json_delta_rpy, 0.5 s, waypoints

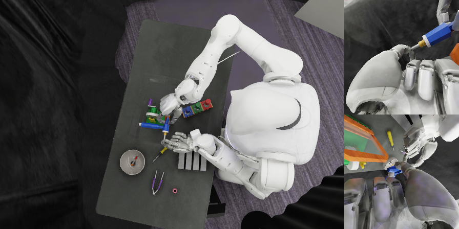R 450 37 188, 1 53 -85, -100 3 1, 13, tips -46 -78 195, -46 -99 193, -28 -72 101, -7 -73 95, 13 -82 86. L 448 131 190, 85 -17 49, 49 -3 -87, 3, tips -41 83 188, -42 95 188, -26 75 101, -7 77 96, 12 80 85. Camera 393 244 1402, 3 -20 -98, -99 -14 0

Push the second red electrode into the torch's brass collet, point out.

{"right": {"rotation": {"roll": 0.0, "pitch": 0.0, "yaw": 0.1}, "grip": 0.00, "thumb": {"thumb_x": 0.0, "thumb_y": 0.3, "thumb_z": 0.1}, "index": {"index_x": 0.2, "index_y": 0.5, "index_z": -0.2}, "middle": {"middle_x": 0.0, "middle_y": -0.1, "middle_z": -0.1}}, "left": {"position": {"x": 0.2, "y": -7.0, "z": -0.1}, "rotation": {"roll": 0.0, "pitch": 0.0, "yaw": -0.1}, "grip": 0.00, "thumb": {"thumb_x": -0.1, "thumb_y": -0.2, "thumb_z": 0.1}, "index": {"index_x": 0.0, "index_y": 0.1, "index_z": 0.1}, "middle": {"middle_x": 0.0, "middle_y": -0.1, "middle_z": 0.1}}}
